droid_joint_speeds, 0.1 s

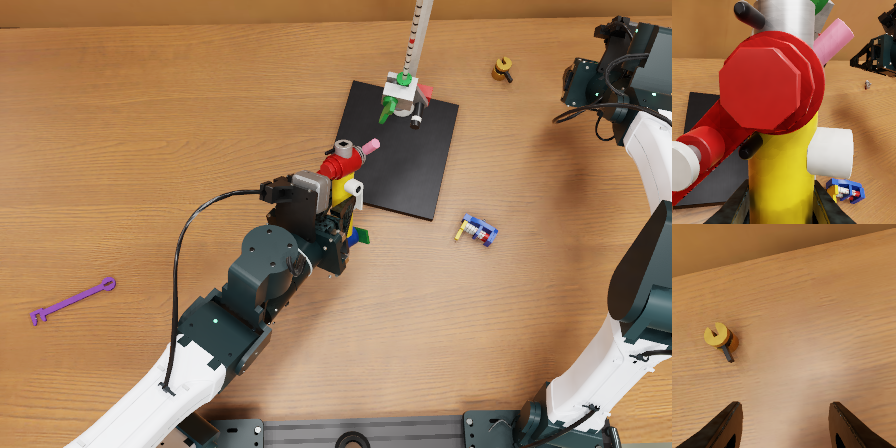R joints -14 117 88 -18 -10 0, 534 -365 143, 70 -1 -71, -15 -98 -14, 44. L joints -38 64 33 13 -1 -19, 301 26 234, 77 -56 -31, -47 -82 31, 28. Camera 34 43 928, 32 -1 -95, -3 -100 0

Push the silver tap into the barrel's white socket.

[-0.09, 0.18, 0.13, 0.02, 0.18, 0.10, 0.51, 0.08, 0.05, 0.00, -0.06, 0.29, 0.25, 1.00]
